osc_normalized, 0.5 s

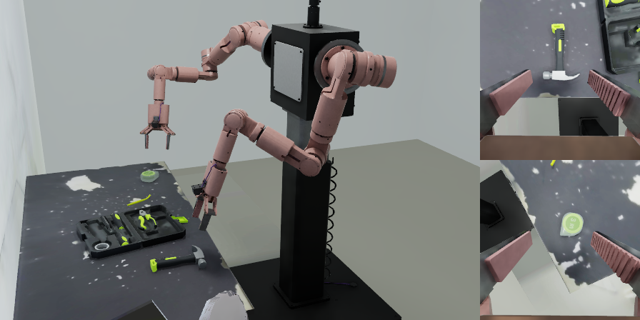R 457 -469 125, 16 31 -94, 87 -49 -1, 81. L 490 249 125, 34 -1 -94, -5 -100 0, 81. Base. Camera 880 1630 850, -33 -88 -34, -94 35 0

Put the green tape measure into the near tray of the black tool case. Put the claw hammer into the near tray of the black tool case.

[0.000, 0.000, 0.000, 0.000, 0.000, 0.000, -1.00, 0.000, 0.000, 0.000, 0.000, 0.000, 0.000, -0.99, 0.160, 0.015, 0.000]
